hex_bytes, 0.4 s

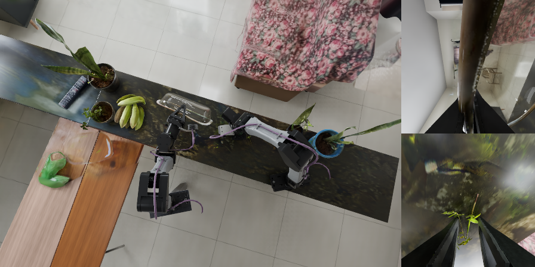R 192 1118 175, 2 100 -2, -7 2 100, 32. L -73 919 257, 40 -5 91, 3 100 4, 7. Camera 1134, 0 99 15, 100 0 0

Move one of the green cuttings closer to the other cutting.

8018038017FC80080780B8028027FD800800800FFF
